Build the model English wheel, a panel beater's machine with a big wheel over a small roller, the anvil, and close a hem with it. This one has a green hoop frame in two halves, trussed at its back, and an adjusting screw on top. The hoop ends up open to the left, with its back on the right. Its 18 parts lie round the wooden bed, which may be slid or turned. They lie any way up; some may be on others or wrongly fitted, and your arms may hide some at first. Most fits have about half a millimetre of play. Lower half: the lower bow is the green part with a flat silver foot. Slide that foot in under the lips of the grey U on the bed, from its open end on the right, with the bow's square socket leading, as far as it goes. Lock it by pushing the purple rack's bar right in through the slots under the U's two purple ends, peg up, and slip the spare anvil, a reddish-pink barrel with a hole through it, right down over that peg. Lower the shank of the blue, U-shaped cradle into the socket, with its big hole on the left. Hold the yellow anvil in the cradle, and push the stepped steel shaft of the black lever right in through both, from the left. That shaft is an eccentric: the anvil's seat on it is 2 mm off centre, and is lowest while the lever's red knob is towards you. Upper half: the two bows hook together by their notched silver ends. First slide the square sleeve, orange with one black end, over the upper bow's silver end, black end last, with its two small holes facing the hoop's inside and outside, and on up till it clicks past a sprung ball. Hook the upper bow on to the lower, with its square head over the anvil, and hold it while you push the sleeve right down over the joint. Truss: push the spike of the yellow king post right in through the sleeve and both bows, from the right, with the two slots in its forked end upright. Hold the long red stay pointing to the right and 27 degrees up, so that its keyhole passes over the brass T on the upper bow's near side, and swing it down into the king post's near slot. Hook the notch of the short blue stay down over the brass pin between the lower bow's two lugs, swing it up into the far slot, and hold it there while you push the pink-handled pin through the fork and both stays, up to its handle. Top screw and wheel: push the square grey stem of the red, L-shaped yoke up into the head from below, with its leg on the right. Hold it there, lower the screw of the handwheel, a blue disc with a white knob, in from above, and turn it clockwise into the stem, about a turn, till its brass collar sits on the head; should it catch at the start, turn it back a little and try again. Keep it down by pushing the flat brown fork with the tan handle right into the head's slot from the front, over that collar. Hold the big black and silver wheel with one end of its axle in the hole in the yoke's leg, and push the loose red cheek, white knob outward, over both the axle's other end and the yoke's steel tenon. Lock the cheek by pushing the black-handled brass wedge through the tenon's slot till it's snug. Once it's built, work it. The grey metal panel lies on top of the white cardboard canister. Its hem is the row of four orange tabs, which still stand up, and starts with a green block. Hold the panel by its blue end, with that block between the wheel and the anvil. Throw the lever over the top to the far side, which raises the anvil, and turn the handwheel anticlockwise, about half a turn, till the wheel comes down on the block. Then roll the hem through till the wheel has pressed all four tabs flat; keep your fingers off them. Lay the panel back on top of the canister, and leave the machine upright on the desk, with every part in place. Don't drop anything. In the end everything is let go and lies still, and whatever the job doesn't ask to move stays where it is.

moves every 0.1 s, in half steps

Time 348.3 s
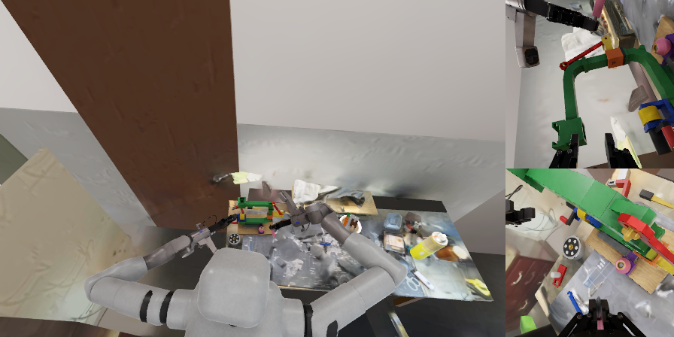C549 R528758378433574510565551555005e615689306 L486747387582506556484598513031e372720302

L545552489504494509500e523536518
L568566480507494510500e536550528
L584568468509494511500e546558532
L599560456513496510500e557562537
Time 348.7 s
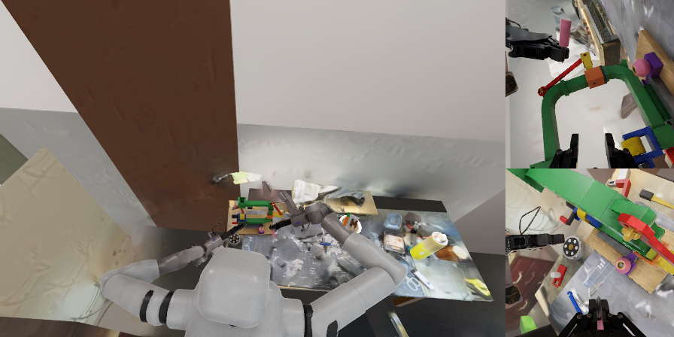C549 R528758378433574510565551555005e615689306 L500759383579508561475595519031e379729307

L606542444516498506500e564560538
L605524436517498504500e568554536
L598504430517500499500e567546535
L586492431516502496500e560536529
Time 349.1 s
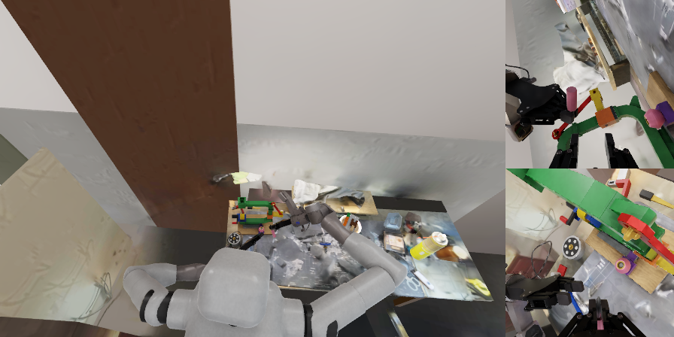C549 R528758378433574510565551555005e615689306 L520762370577501564473591532031e391739314

L565488444513502495500e549526523
L539494464507502497500e531516513
L516500487e513506505
hold
